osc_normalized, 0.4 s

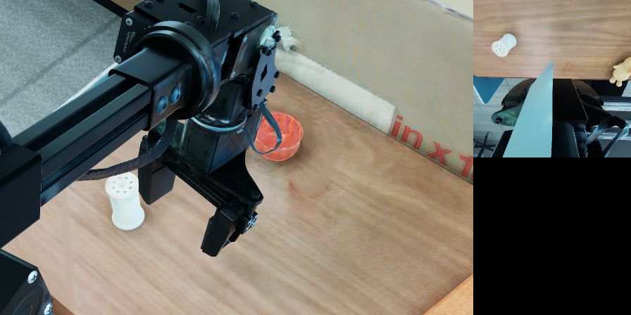R 227 67 132, -24 8 -97, -3 -100 -8, 50. Camera 9 -161 596, 47 40 -79, 64 -76 0

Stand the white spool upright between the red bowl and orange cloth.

[0.018, 0.149, -0.057, -0.022, -0.077, 0.006, -1.00]
